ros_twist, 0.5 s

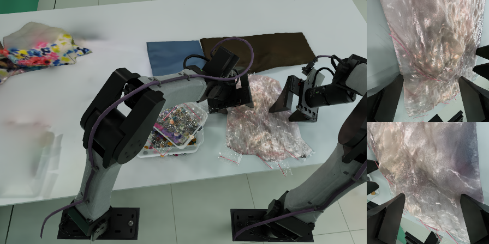R 327 -306 37, 29 49 -82, -9 -84 -54, 84. L 345 -166 41, 25 -60 -76, -6 -79 61, 86. Camera -16 3 701, 42 1 -91, 1 -100 0

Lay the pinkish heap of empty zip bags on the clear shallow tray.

right_twist: {linear: {x: 0.003, y: -0.003, z: 0.005}, angular: {x: 0.01, y: -0.01, z: 0.00}}
right_gripper: {position: 0.084}
left_twist: {linear: {x: 0.000, y: 0.000, z: 0.000}, angular: {x: 0.00, y: 0.00, z: 0.00}}
left_gripper: {position: 0.087}
